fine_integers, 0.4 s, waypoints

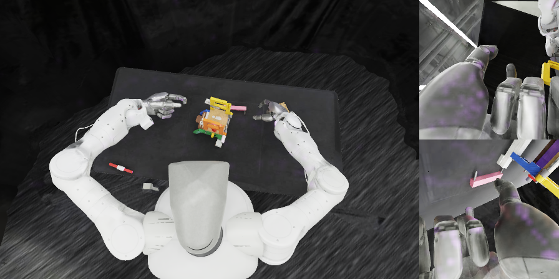R 557 -255 84, 14 57 -81, -88 44 16, 59, tips -53 -62 201, -50 -133 202, -24 -78 98, -3 -82 92, 18 -87 80. L 485 100 333, -30 -92 24, 60 -37 -71, 30, tips -45 73 197, -45 112 197, -25 75 101, -5 78 96, 15 80 86. Camera 42 -27 1288, 30 1 -96, 2 -100 -1
55693,-25484,8413,-13288,22833,6194,5922,-5303,-6231,20124,-5047,-13304,20188,-2361,-7799,9817,-262,-8159,9187,1753,-8665,8025,48508,10011,33327,8870,15086,-21772,3047,-4536,7335,19712,-4468,11163,19710,-2542,7490,10056,-518,7760,9597,1522,8040,8579

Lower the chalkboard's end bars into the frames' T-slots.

57191,-36204,6136,-9698,27048,2687,6401,-5348,-6140,20129,-5091,-13417,20190,-2362,-7800,9815,-267,-8167,9178,1753,-8666,8024,48526,10013,33335,8877,15083,-21777,3246,-4512,7393,19694,-4455,11123,19698,-2544,7492,10053,-518,7760,9597,1516,8051,8569
